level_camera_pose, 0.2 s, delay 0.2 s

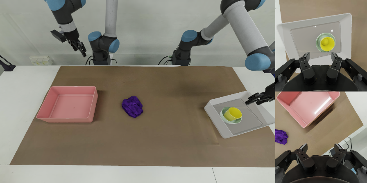R -362 497 636, -1 100 1, -77 -1 64, 85. L 673 618 343, -12 99 1, -99 -12 -8, 68. Camera 798, 0 83 56, 100 0 0
R409624409499600501423499564085 L668655336488599501401488492068

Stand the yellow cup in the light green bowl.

L669649337488599500401488492085
